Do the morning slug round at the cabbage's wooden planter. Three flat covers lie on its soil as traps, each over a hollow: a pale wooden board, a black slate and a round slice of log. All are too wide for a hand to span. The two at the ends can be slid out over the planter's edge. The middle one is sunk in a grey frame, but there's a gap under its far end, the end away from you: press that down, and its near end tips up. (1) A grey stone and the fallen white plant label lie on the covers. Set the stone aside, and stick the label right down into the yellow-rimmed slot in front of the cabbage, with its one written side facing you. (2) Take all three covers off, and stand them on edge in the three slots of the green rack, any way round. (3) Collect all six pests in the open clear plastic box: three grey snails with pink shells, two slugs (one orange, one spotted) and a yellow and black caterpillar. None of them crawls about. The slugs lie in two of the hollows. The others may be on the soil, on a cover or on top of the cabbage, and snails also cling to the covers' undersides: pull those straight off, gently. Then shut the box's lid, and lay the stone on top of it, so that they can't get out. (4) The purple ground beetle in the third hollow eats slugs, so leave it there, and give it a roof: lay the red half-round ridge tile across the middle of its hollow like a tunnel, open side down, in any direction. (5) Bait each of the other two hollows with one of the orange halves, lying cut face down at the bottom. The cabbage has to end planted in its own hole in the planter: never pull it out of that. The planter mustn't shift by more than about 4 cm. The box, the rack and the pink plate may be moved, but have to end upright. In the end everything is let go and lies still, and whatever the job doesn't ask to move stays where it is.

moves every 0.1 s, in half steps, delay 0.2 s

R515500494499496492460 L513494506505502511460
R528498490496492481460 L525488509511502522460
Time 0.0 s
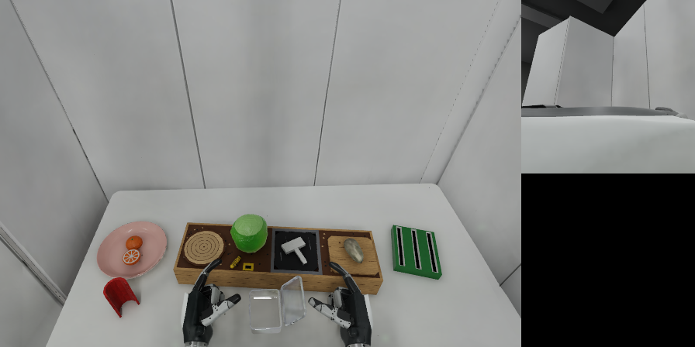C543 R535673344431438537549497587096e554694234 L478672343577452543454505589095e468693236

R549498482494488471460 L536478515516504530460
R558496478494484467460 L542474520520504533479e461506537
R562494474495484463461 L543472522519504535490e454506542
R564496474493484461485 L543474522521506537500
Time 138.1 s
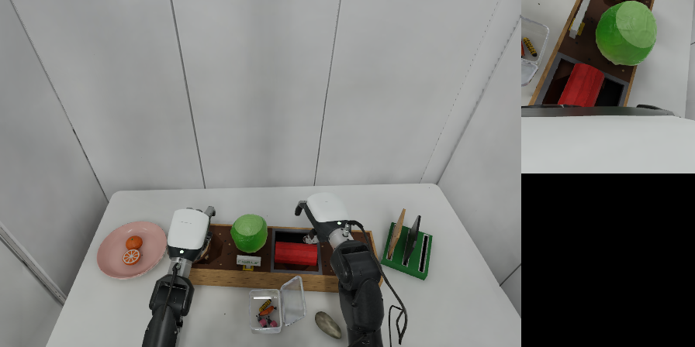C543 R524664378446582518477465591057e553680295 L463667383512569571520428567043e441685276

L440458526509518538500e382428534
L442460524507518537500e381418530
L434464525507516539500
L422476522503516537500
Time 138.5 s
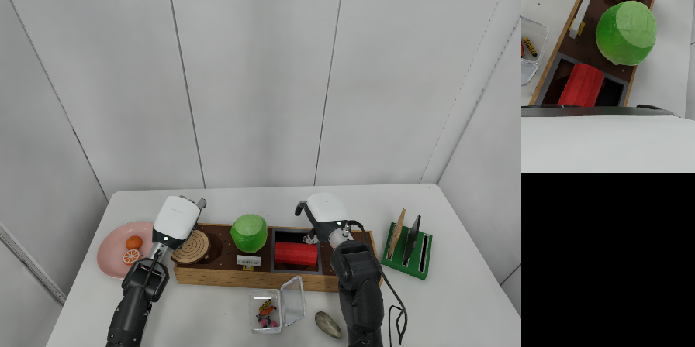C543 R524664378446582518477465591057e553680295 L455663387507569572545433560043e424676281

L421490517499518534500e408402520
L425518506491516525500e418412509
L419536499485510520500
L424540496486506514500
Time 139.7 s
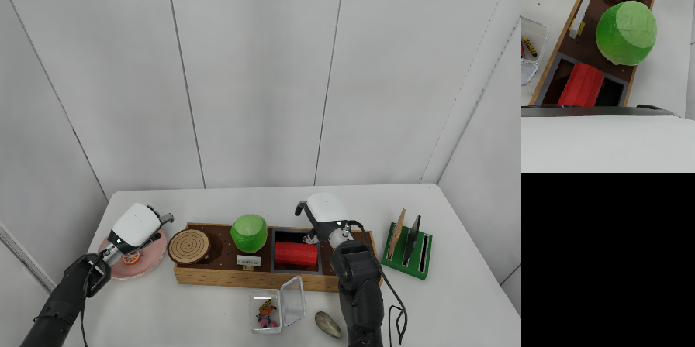C543 R524664378446582518477465591057e553680295 L430676385517576563561442553043e399653284

L497526490498498484500
L497516494501498480500
L499516494501496480500
L501516494498498484500
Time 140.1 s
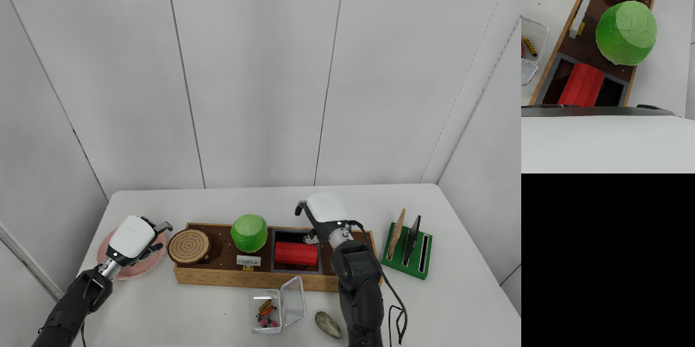C543 R524664378446582518477465591057e553680295 L429682382528573562550433555043e401656282

L503514492498498484500e501498506
L499516494500498486500
L497510495502498486500
L496504499501498490500
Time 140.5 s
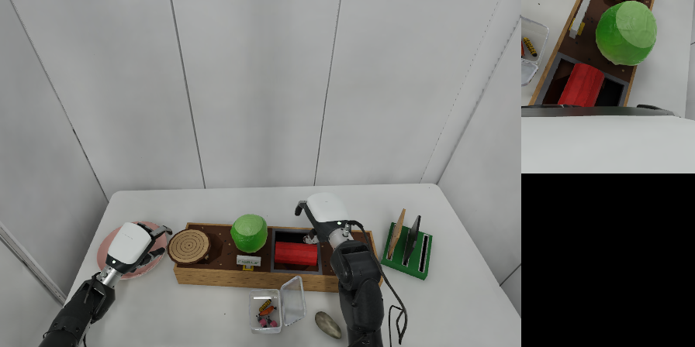C543 R524664378446582518477465591057e553680295 L430686381536569562541428556043e402657283

hold
L501494504
L501494504
L500494502
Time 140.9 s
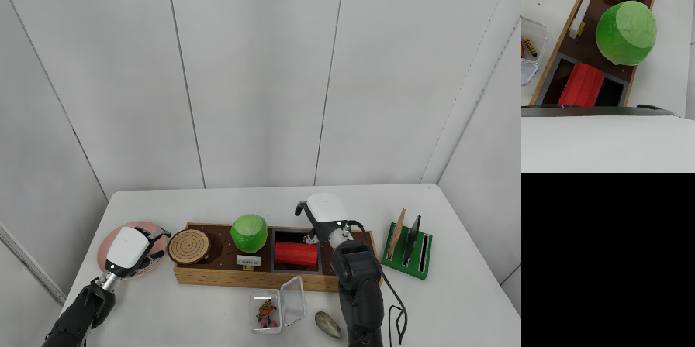C543 R524664378446582518477465591057e553680295 L429687380539567563537426557043e403658284

L500494502
L500496502
L500496502
L500496502
L500496502
L500496502
L500494502
L500496502
L500496502
L516494502
L534494503
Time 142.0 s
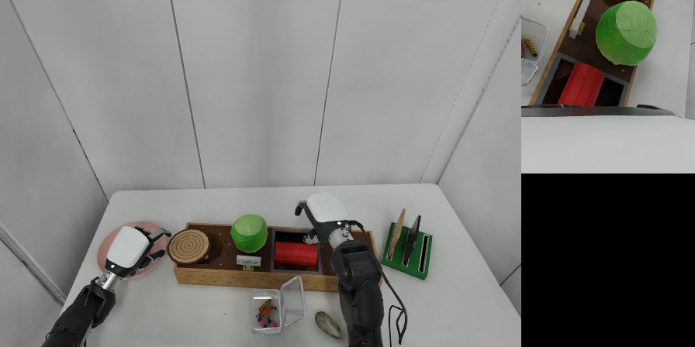C543 R524664378446582518477465591057e553680295 L429687380539567563537426556043e403657284

L542496502
L540500499
L524502499498498498460
L510500499498498498460e496492501
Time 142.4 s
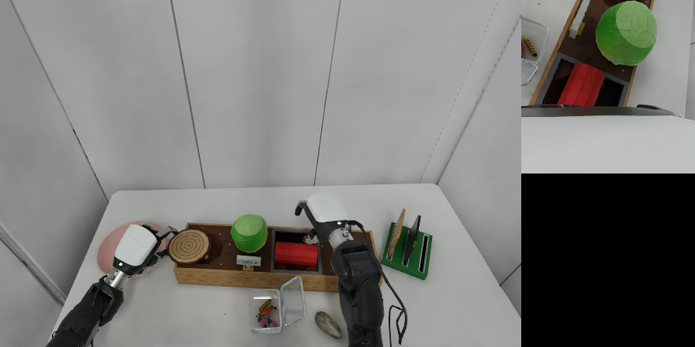C543 R524664378446582518477465591057e553680295 L435686381539567563537426556043e403658284

L500504498498500500489e494490503
L497518494495500505493
L497518495495500505494
L499520494495500505494
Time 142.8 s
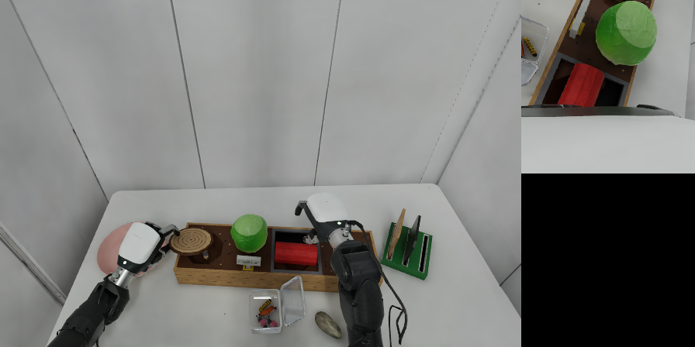C543 R524664378446582518477465591058e553680295 L438683382541564565534423555011e403657284

L499498494495500505494
L499480494495500505494
L497452494
L495428495
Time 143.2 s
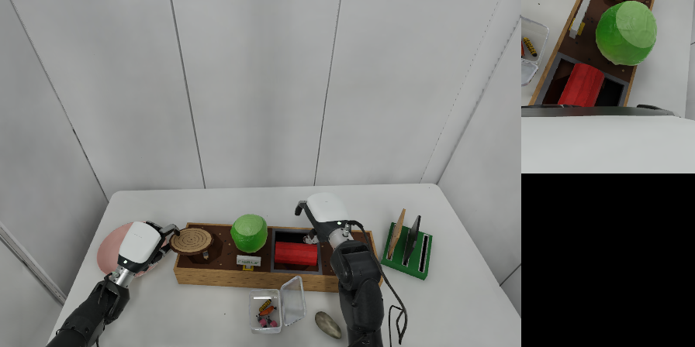C543 R524664378446582518477465591058e553680295 L438682382540565564535424556011e401656283

L492410497500500502495e457442490
L490398499e457434492
L490404503
L492416503506500503500
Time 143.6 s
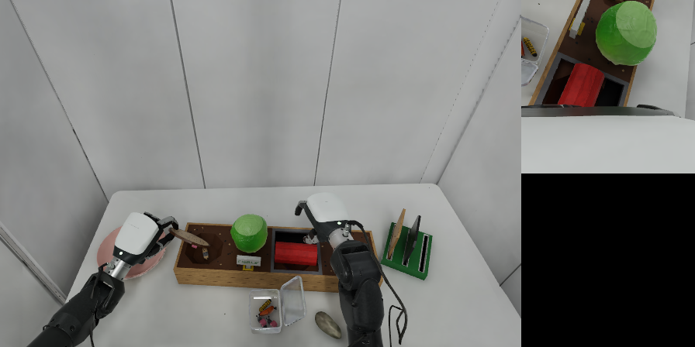C543 R524664378446582518477465591058e553680295 L439672380540568562535427558005e396650281

L494452503
L496480501
L496494501
L496496501
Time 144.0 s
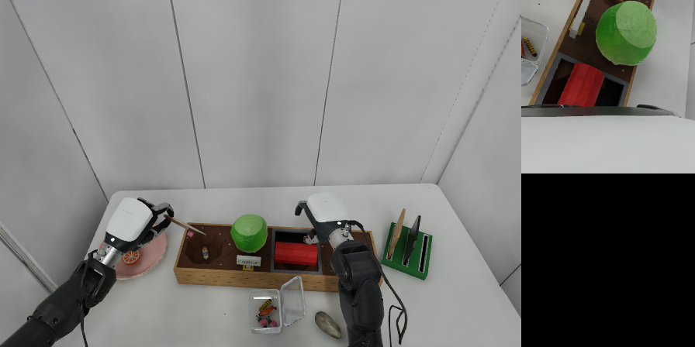C543 R524664378446582518477465591058e553680295 L438660380540567563536426556004e391643280

L496496501
L496496501
L498496502
L498496502
hold
L498496502
L498496502
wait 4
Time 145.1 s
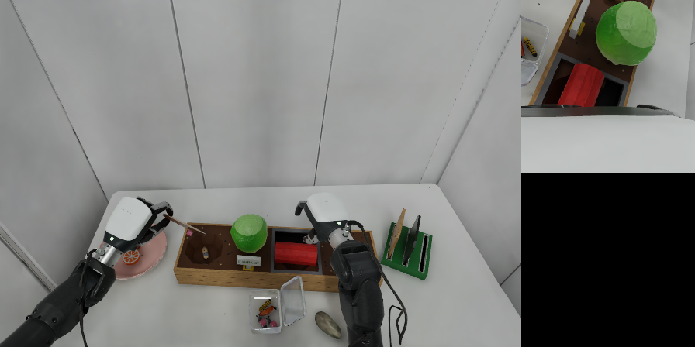C543 R524664378446582518477465591058e553680295 L438659380539567563536426557004e391643280

R487494506498496512469 L512498504498500486500
R472486512495492524469 L522496505496498471500
R467480520492490531486 L533498507495500463500
R463474521493490535500 L540502505493502461500
R463474523493490535500 L540502505493500461500
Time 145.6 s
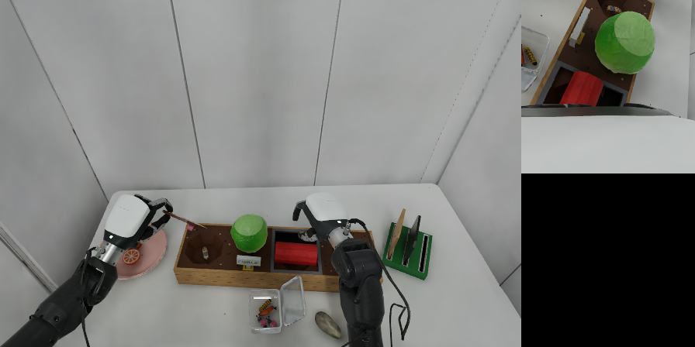C543 R521663379438577513476465591030e553679295 L439657382546563563526423558004e393645281

R463476521491490537500e497484520 L540500505493500461500
R463476523491488537500e499484520 L540500505494500459500
R465478523491488535500 L540500503494500459500
R468480524491490535500 L540500503494500459500
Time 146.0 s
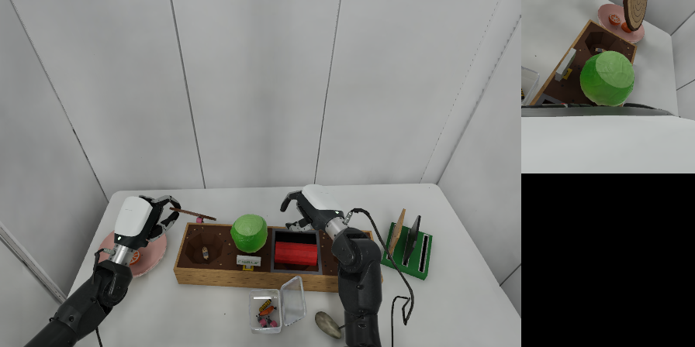C543 R512658382419559503477464591030e550676299 L445656384561552560505422562004e397651282

R465478521491490535500 L540500505494500459500
R459478521491488535500 L540500505494500459500
R459478521491486535500 L540498505496498459500
R459478521491486535500e497480520 L540498505496498459500
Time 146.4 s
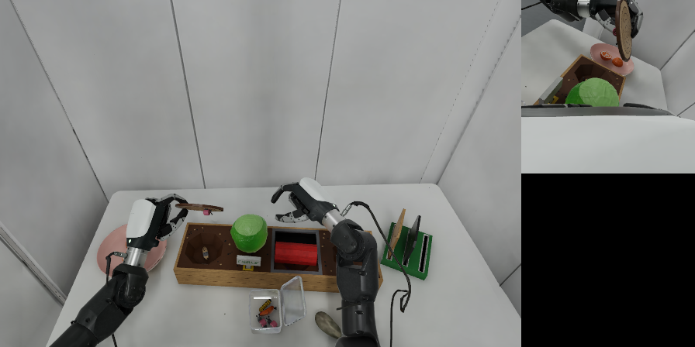C543 R506654386408538493479464591030e549673302 L450655385572536559484426566004e403658284

R459478523491488535500e499480520 L542498506494500459500
R461484523491488533500 L542498504494500459500
R465486519492488531500 L540498503495500461500
R476490515493492519500 L530500502498500473500
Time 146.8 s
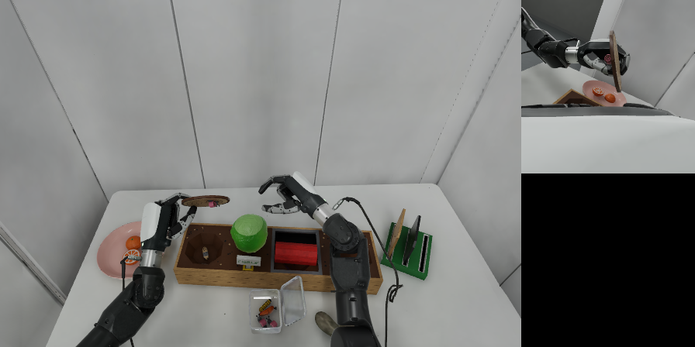C543 R498649389402512483479464591030e547670305 L456654387579519559464436568004e410665285

R476490511494494515500 L526500502497500477500
R477484509496494518500 L520498503497498477500
R477486509498494518500e502486512 L518498502497498477500
R481490507496494514500e507490511 L520500501496500481500
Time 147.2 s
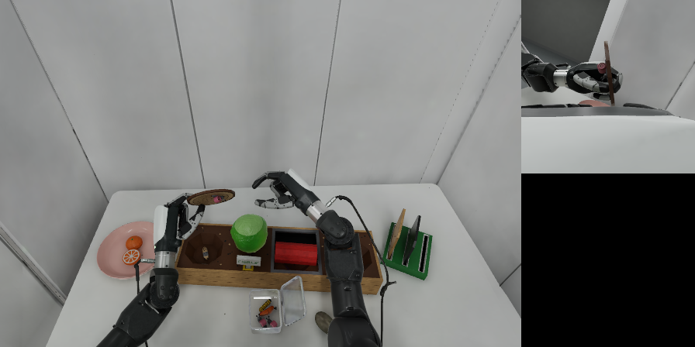C543 R494647392403497477480465591030e546666308 L461654388581506559453446570004e417669286

R488500502 L520498501498500482500
L518498502498500482500
L518498502497500479500
L518498500496498481500
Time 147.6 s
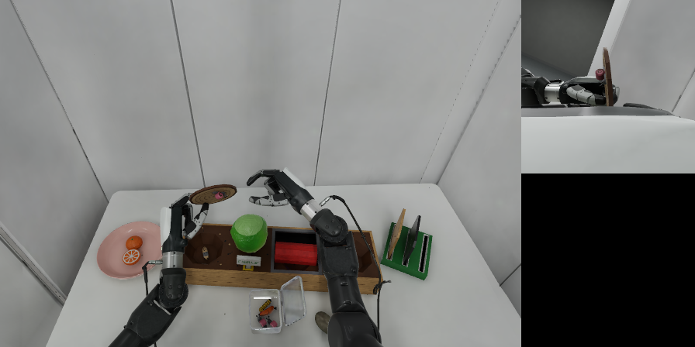C543 R491646393404489474480465591030e546664310 L464653388581497559447453571004e421672287

L512498500500498488500e527516498
Re510502501 L510500497e519512496
Re510502501 L504504499
R500504502 L504504499
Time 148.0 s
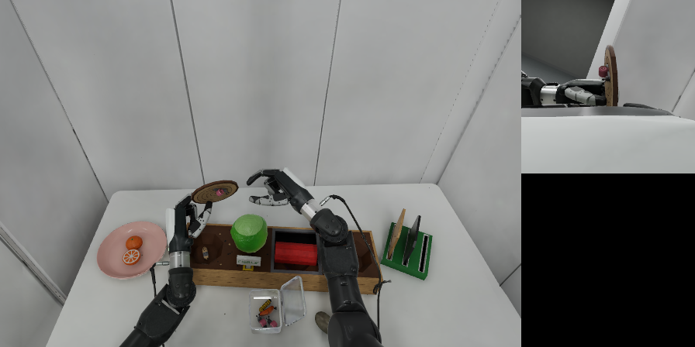C543 R491645393404489474480465591030e546664310 L466652389579490560441460571004e425674287

hold
hold
L503500496
hold
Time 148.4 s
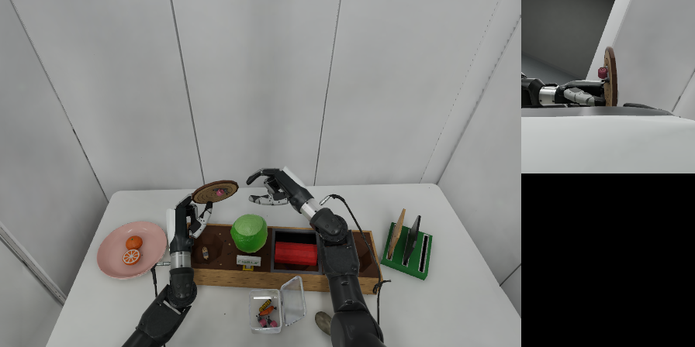C543 R491645393404489474480465591030e547664310 L466653389579489560441461571004e426674287

hold
hold
hold
R488502498497498508500
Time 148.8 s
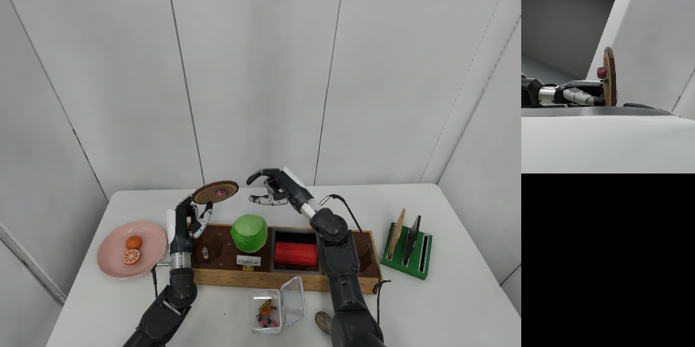C543 R491645393404489474480465591030e547664310 L466653389579489560441460571004e426674287

R474504496494496515500
R462506495493494519500
R457506492493492519500
R463504493494492517500
R474502496494494511500e499492506
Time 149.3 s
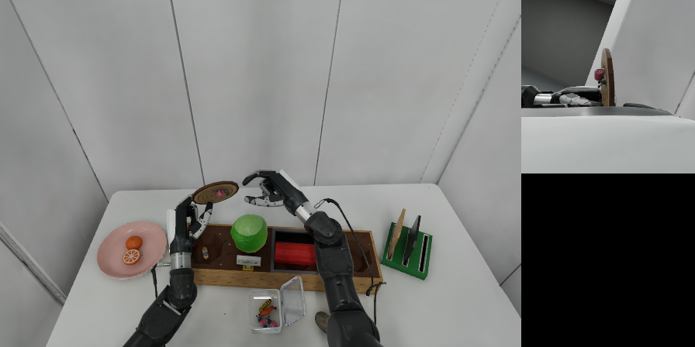C543 R487646393406479473481466592030e545664310 L466653389579489560441460571004e426675287

R478498497497498506500e504498503
R479498493
R483498494
R485494494
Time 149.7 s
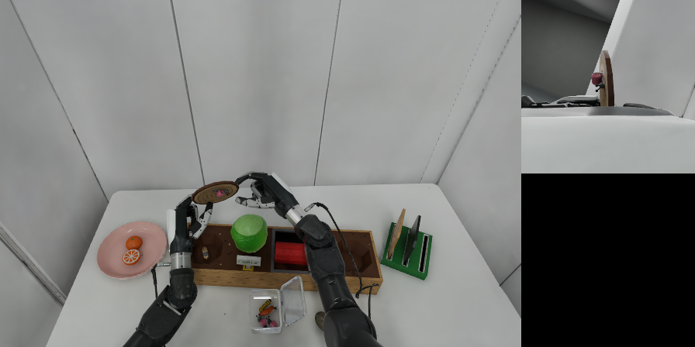C543 R482646392409471471481467593030e543662310 L466653389579489560441460571004e426675287

R481494491
R481494491500498502500
R487496494500498502470e504500503
R492498497500498500470e506500503
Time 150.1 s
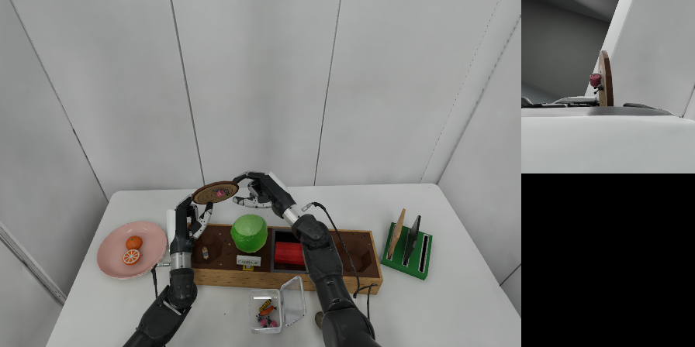C543 R480645392409471471481467593030e543662310 L466653389579489560441460571004e426675286

R496504497501498496494
R500504498
R500504498
R498504500
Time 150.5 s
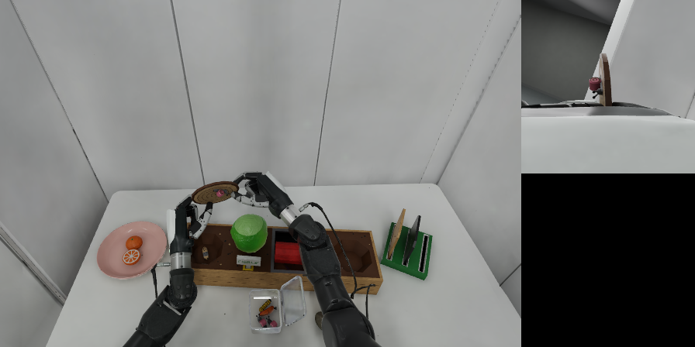C543 R479644391409470471481467593005e543662310 L466653389579489560441460571004e426675286

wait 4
L500500500500500500528
L500500500500500500528
L500500500500500500516
R502496498 L500500502500500500505
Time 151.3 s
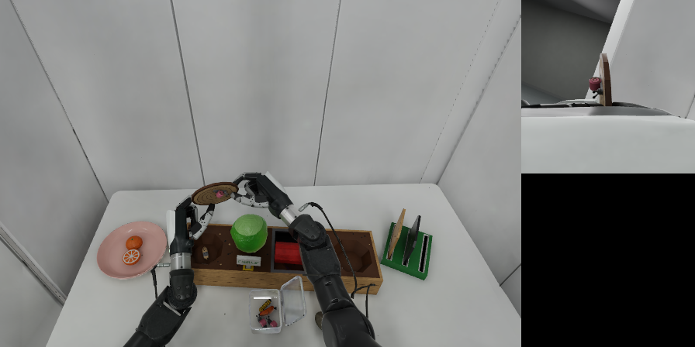C543 R478645391409471471480468593005e543662310 L466653388579489560441461571014e426675286

hold
hold
hold
L482504487
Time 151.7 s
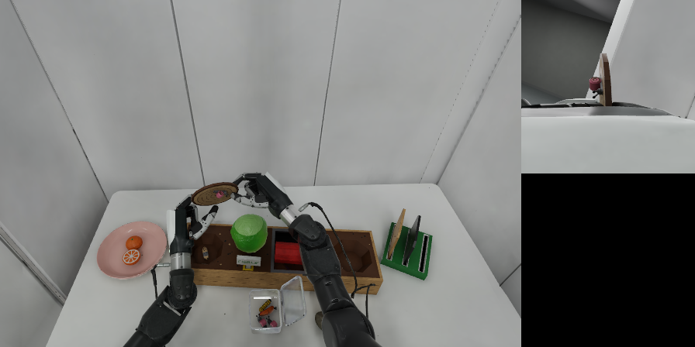C543 R478645391409471470480468593005e543662310 L466653388579489560441460571021e426675286

L465506473
L450508465
L440516464
R514500502495504507500 L465512475503496510512
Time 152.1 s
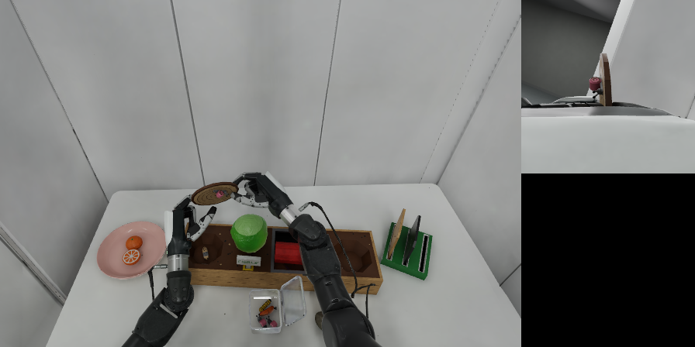C543 R478644391409471470480468592005e543662310 L464652386580488559442460571021e424675284

R527500506490508513500 L494506487507494521511
R548498506485510522500e519532478 L513498496512492528507
R560502504480510526500e524538473 L522496499514492530500e509500507
R570510504479512521500 L522492501514492530500e509500509
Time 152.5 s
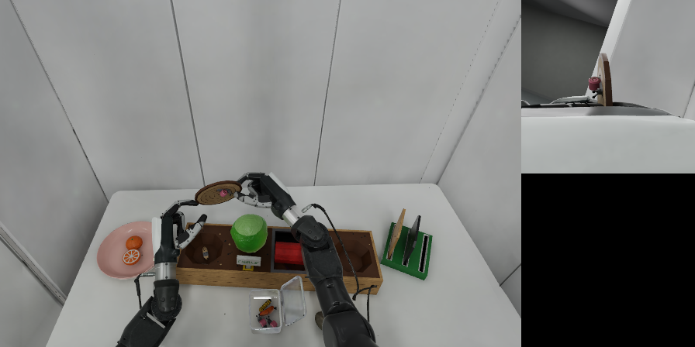C543 R482643392410465474484470594005e543664309 L459653382579494561444452568029e419675280

R578510505479512521500 L520492501514492528500
R562506502485510518500 L512494502511492520500
R562504502485510518500 L514496502509492519500
R568504503481510522500 L518494502513492526500
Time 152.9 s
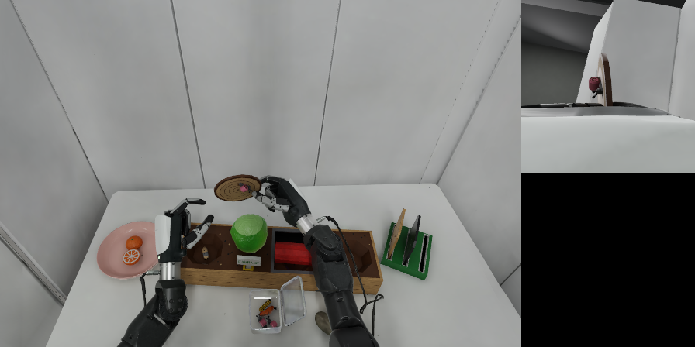C543 R494644393415449486494482598005e546671304 L464652381577503564453434559029e420674281

R556500504485508518500e523520483 L516494502509494521500
R554500503485510518500e523520483 L516492502511494522500
R556506502481510520500 L520490501516492528500
R550506501483510520500 L526488500517492535500
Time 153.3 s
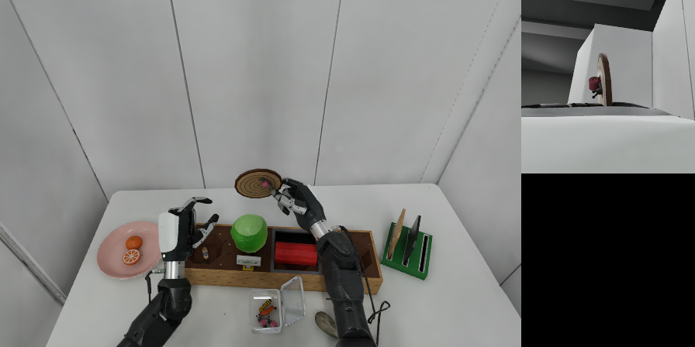C543 R506643394423436497502493600005e549675300 L467651381573510568462424553029e421673283

R544504502486508516500 L526486502517490535500
R520502499493504509500 L528482502518490533500
R504498499e519506496 L532480500518492533500
R496498499e522504499 L536480499518492533500
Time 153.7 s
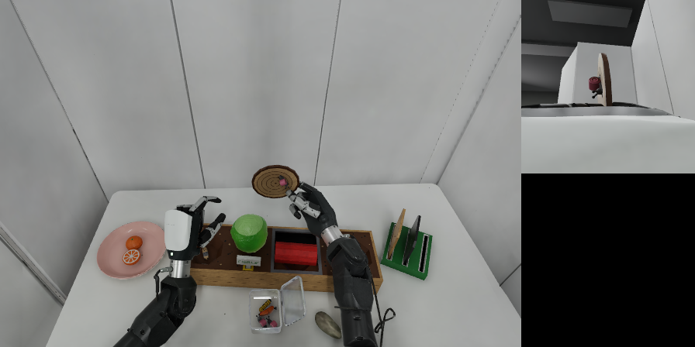C543 R516645394430429509508504600005e551678297 L473650381566519573479412542029e421672286

R494502497 L538478499520492533500e512496514
L540478499520492533500e514500512
L540482499516492530500
L543482498516492532500
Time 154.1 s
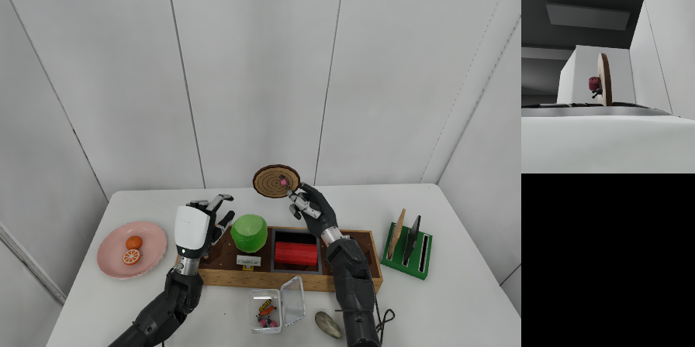C543 R516645394431428509508505600005e553678297 L480647380556524579501404529029e421669289

Re522502501 L543480498518492533500
Re528502502 L541478497518492533500e521504511
R498504500 L540478499518492533500e525508507
R498504500 L541482497516492528500
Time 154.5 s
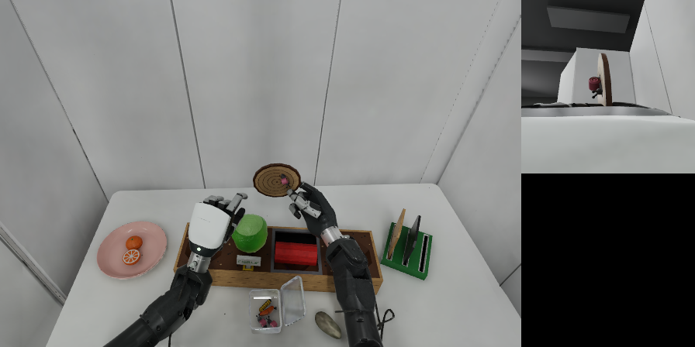C543 R516644394432427509508504600005e554678297 L488645380545527585523404518029e423668293

L541486497516494530500
L537484497516494532500
Re520500503 L533476498518492533500e517498510
Re524500503 L528478500520492533500e519504507
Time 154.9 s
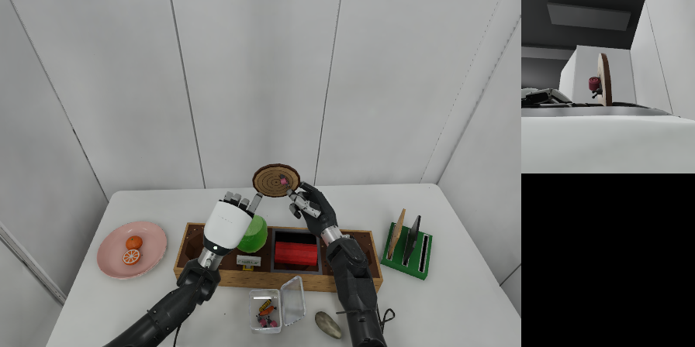C543 R515644394431428509508504600005e557678297 L496643379534526590544410509029e426668295

R500504500 L526484500516492528500
L531492496514494530500
L531488496516494532500
L529480498520494533500e515498510
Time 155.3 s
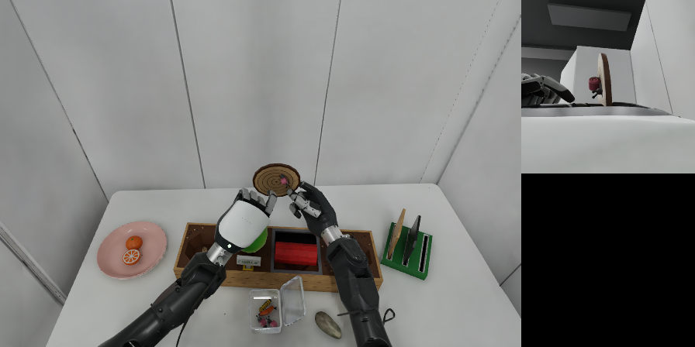C543 R515644394431428508508504600005e559678298 L501640379523521595563423502029e428666297

Re520498503 L524480499518494533500e519504507
Re524498503 L516488498508496515500
R498504500 L517494494506496513500
L517494496510496517500
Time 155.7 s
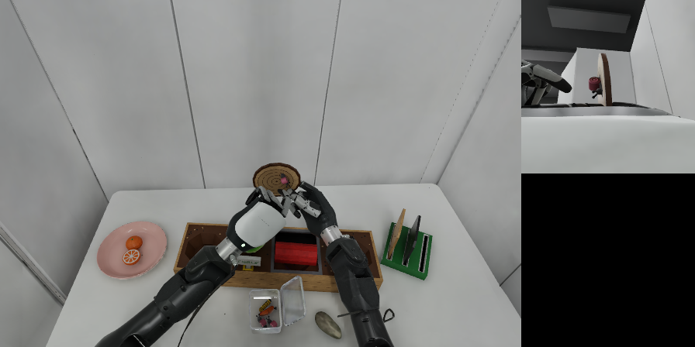C543 R516643394432427509508504600005e561678298 L506637379514514598579439497029e429665300

L519494496509498519500e511500506
L514488498508498513500e514502504
Re520496505 L512490500507496511500
Re522496505 L516494498508496515500
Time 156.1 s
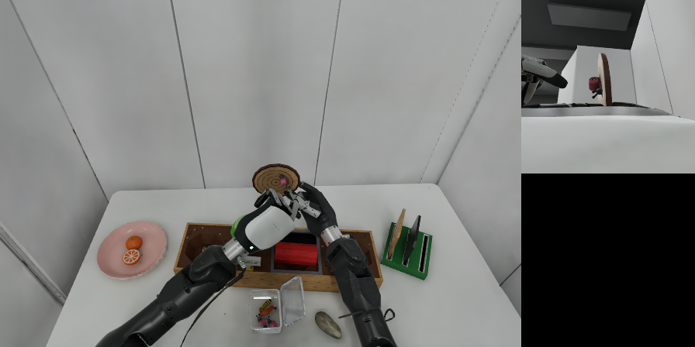C543 R515644394431428508508504600005e563678298 L509637379510510599586449496029e431664301

L517492496508498515500
L511492495505500509500
L504494499
hold
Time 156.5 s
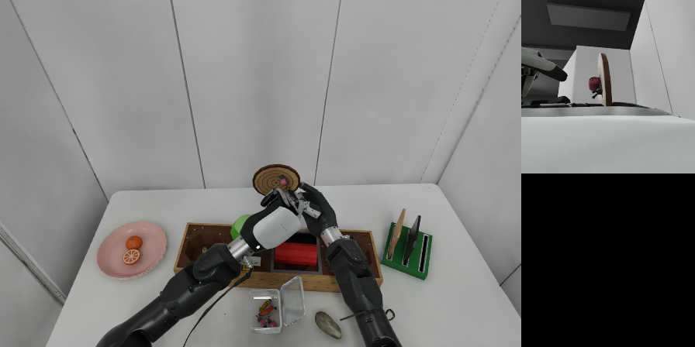C543 R515644394431428509508504600005e565678298 L512636379507507600590457497029e432663302

hold
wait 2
L500500514502500498500
L500498528502498498500
L500498542502496498500
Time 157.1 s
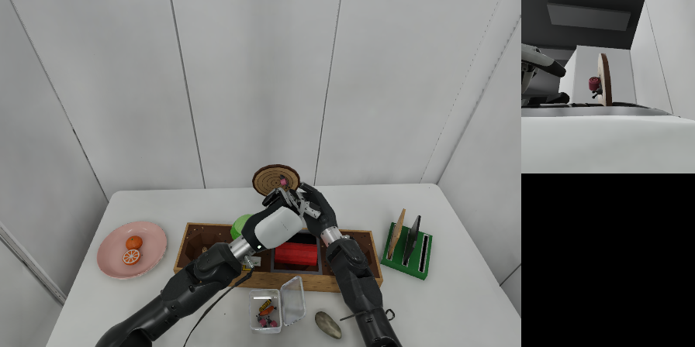C543 R515644394431428509508504600005e565678298 L512635379507506600590458496029e432662303

L504494545505496497500
L505492539
L506496531
L506496517500502498495e520504505
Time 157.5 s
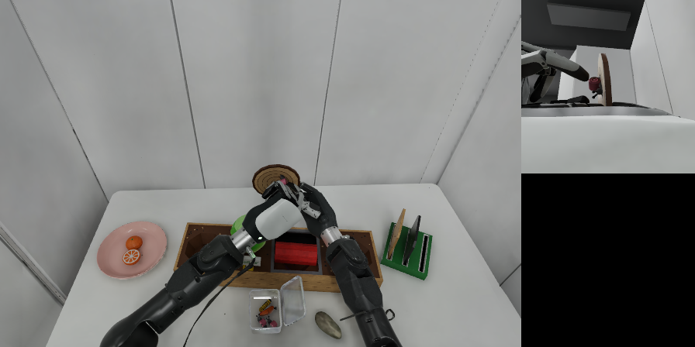C543 R515644394431428509508504600005e565678298 L512636386504504600590457498029e435661305

L503494506500502498495e514506500
L502496500500500498491
L500498500500500498491
L500498500500500498491
